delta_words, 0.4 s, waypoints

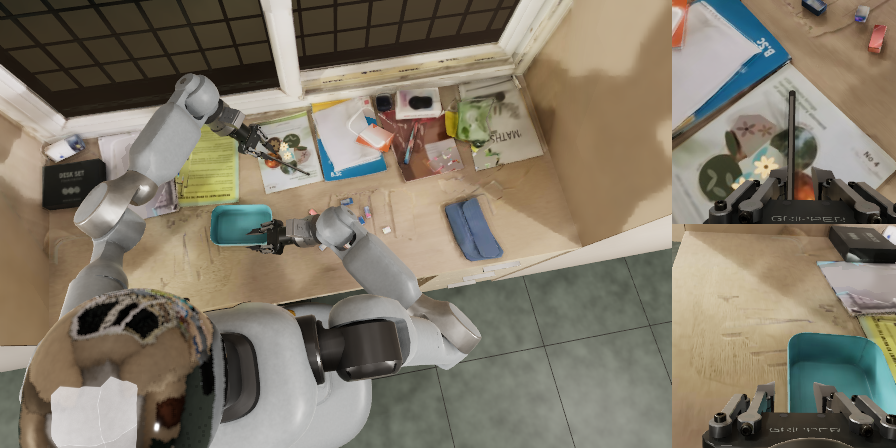R -241 1108 260, -83 55 3, -2 -8 100, 33. L -188 1127 523, 51 85 -11, -42 13 -90, 21. Camera 1193, 0 96 27, 100 0 0

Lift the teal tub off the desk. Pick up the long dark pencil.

R right 0 close 1 L left 3 down 3 away 5 tipnear 1 tipleft 1 close 1
